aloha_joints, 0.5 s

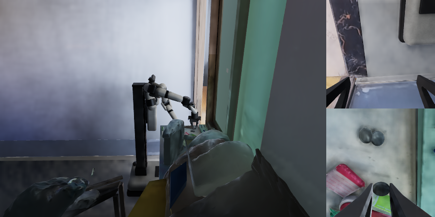R joints -105 74 -104 -80 18 2 -72, 402 -451 63, 2 -1 -100, 98 -18 2, 21. L joints -17 38 -65 -82 -24 35 -38, 348 175 -421, -1 -1 -100, -100 1 1, 89. Torso joints 534. Base. Camera 157 -2054 815, -1 94 -34, 100 1 0
[-0.296, 0.655, -1.142, -1.433, -0.425, 0.610, -0.662, 0.99, -1.824, 1.292, -1.807, -1.404, 0.308, 0.043, -1.249, 0.23, 0.534, 0.000, 0.000, 0.000]

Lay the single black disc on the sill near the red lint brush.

[-0.296, 0.655, -1.142, -1.433, -0.425, 0.610, -0.662, 0.99, -1.666, 1.158, -1.659, -1.119, 0.309, -0.079, -1.293, 0.16, 0.534, 0.000, 0.000, 0.000]
